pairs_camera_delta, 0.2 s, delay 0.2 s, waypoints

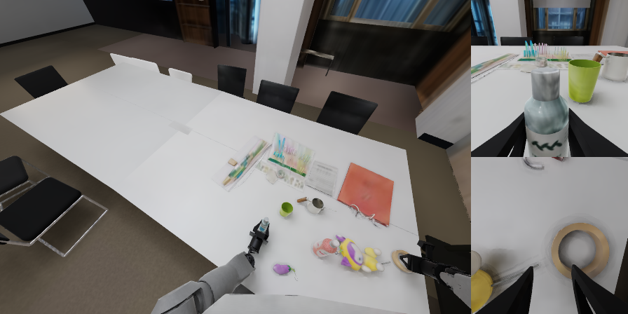R 831 494 766, 13 24 96, 96 20 -18, 43. L 166 375 898, 50 -68 53, 86 39 -31, 40. Base. Camera 1007, -1 -63 -78

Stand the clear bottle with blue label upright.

R: position x=+4 y=+2 z=+2 grip=-1 | L: position x=+3 y=+3 z=-2 rotation rx=-0.2 ry=+0.0 rz=-0.2 grip=-40 | base forward=+0 left=+0 turn_left=+0.0
